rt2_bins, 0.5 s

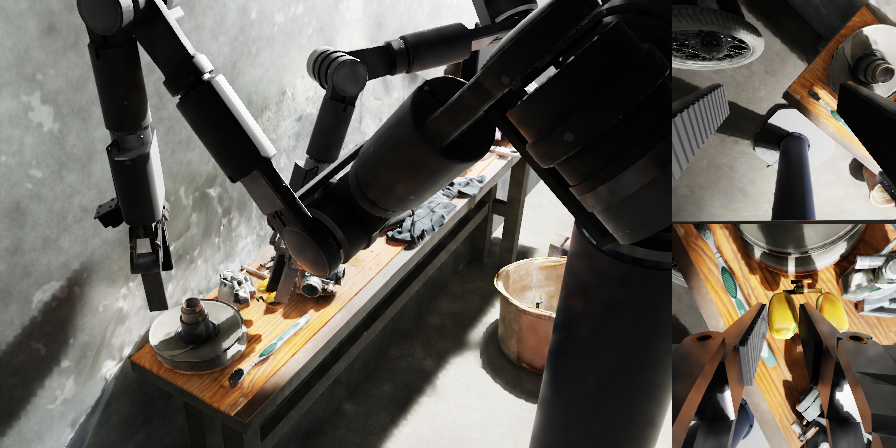R 462 185 63, 10 41 -90, 87 -48 -12, 23. L 451 416 218, -7 2 -100, 66 -75 -6, 74. Camera -120 886 774, 47 -69 -55, -83 -56 0

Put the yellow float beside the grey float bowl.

0 128 128 107 128 128 128 212 128 128 128 128 128 128 3
